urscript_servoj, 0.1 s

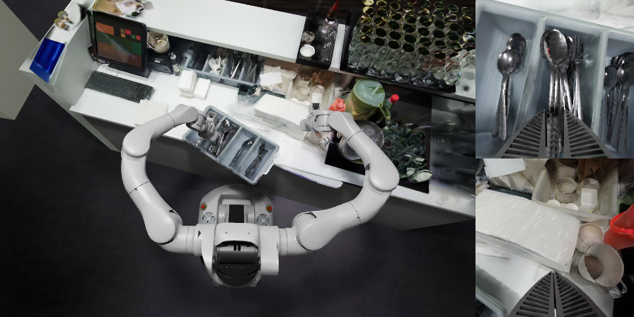R joints 47 -67 -125 -97 134 -46 -38, 609 -348 213, 42 0 -91, -1 -100 -1, 0. L joints -34 38 123 -86 -135 49 24, 562 126 113, 17 -17 -97, -39 -92 9, 25. Camera -49 8 1393, 37 -1 -93, 2 -100 1
servoj([0.8243, -1.1692, -2.1802, -1.6849, 2.3387, -0.8075, -0.6614]) # right
rq_move(255) # right
servoj([-0.5958, 0.6700, 2.1418, -1.4985, -2.3530, 0.8598, 0.4147]) # left
rq_move(202) # left

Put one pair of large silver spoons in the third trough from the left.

servoj([-0.5800, 0.6587, 2.1427, -1.4835, -2.3355, 0.8530, 0.4019]) # left
rq_move(201) # left
